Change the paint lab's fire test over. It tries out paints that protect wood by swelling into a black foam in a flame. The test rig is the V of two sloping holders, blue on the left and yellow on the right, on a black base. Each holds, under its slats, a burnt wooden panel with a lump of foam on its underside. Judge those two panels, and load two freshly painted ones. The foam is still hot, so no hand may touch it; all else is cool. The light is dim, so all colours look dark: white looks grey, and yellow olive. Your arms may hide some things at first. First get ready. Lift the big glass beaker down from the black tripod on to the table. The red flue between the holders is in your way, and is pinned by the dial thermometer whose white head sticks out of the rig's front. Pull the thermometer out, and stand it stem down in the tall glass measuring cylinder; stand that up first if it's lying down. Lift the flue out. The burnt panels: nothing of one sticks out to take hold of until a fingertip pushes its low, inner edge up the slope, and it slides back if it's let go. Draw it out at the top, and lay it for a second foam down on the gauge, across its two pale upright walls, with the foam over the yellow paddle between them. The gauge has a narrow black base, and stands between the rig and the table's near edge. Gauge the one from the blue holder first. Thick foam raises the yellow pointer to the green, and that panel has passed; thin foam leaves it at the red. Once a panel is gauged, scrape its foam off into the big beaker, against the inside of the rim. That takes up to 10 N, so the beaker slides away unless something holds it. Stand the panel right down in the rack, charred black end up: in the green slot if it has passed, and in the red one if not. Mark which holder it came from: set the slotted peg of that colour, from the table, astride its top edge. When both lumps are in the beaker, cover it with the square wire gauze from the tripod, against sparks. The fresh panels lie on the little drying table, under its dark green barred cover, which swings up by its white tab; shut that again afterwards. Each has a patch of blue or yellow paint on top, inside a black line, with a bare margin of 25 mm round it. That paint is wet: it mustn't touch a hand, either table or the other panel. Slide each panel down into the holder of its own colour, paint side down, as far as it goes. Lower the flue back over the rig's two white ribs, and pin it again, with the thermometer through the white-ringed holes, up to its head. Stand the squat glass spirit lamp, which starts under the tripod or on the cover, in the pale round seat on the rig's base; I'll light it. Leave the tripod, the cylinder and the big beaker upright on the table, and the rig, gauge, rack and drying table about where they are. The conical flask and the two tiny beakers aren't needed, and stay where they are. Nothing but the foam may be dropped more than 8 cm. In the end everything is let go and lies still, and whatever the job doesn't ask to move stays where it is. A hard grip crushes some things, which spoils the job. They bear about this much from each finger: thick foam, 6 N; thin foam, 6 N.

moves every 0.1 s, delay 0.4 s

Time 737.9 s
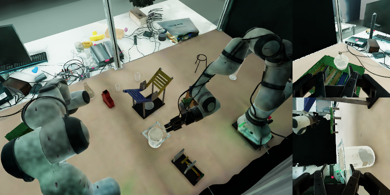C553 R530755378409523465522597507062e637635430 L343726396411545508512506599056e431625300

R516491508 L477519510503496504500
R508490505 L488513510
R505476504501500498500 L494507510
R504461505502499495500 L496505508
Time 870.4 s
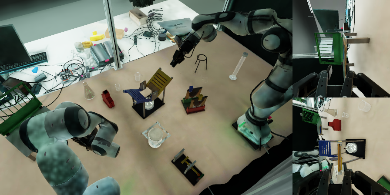C553 R544719479436557448544582537029e657627432 L376760375406504534503600498040e423641324

L486496508
L481497507
L481498505
L482500504
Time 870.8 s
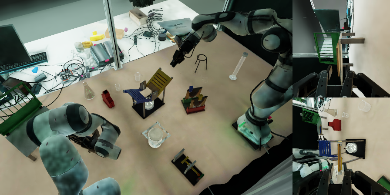C553 R544719479436557448544582537029e657627432 L375766376406500534500600499040e420650332

L488501502
L489502502498499498500
L490502503498500498500
L489502504497500498500
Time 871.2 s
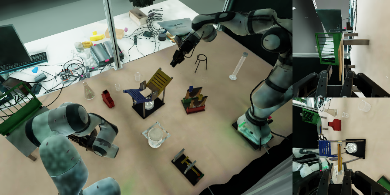C553 R544719479436557448544582537029e657627432 L371764378406497534498600502040e419650331

L488502504497500497500
L489502503497499497500
L491502502497499497500
L494501501498500498500
